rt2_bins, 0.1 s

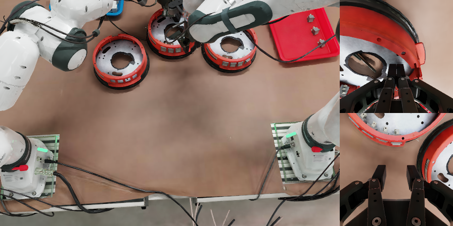R 369 -115 124, 0 0 -100, 41 -91 0, 38. L 569 -72 48, -11 -39 -92, 94 -33 3, 0. Camera -249 8 1085, 34 -2 -94, -7 -100 0

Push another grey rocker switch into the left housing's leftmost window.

0 128 128 128 128 128 128 139 128 128 128 128 128 128 255
